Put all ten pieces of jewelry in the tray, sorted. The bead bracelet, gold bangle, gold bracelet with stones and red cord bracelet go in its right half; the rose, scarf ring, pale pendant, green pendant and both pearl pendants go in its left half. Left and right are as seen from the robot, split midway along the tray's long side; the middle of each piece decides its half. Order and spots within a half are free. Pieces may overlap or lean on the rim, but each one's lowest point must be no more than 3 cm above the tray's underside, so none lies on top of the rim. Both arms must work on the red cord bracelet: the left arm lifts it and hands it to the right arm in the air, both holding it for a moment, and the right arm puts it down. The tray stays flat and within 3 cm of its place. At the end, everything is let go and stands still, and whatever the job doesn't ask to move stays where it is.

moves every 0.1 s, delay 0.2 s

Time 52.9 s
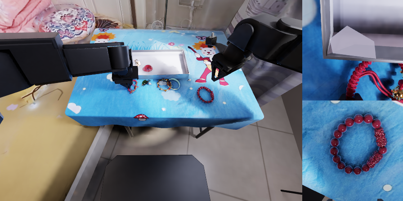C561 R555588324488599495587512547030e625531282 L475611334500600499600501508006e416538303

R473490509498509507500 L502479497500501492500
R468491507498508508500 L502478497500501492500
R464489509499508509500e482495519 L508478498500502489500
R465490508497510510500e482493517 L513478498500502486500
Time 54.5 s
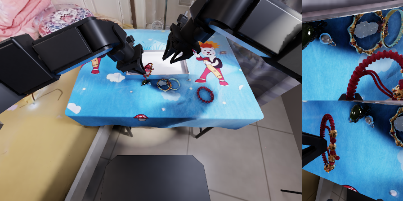C561 R512576333449586500586551503030e601540300 L494592335553585501584447501006e406547294

R490509501 L502499500
R491509500
R492508500
R494508499
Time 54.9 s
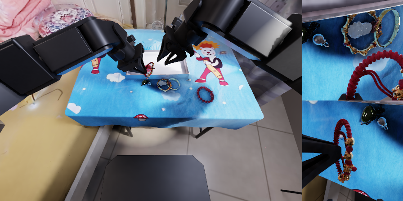C561 R508577333447585500585553502030e598543301 L495591335554584501584446501006e407547294

R495509499
R496511499
R495511499
R496508499
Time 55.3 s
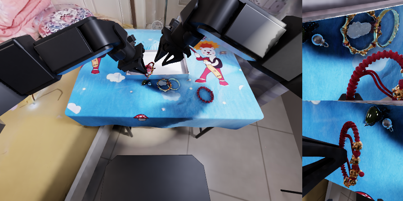C561 R506578334447585500585553502030e596544301 L495591335554584501584446501006e407547294

R497506500
R499505500
R499505500
R499505500
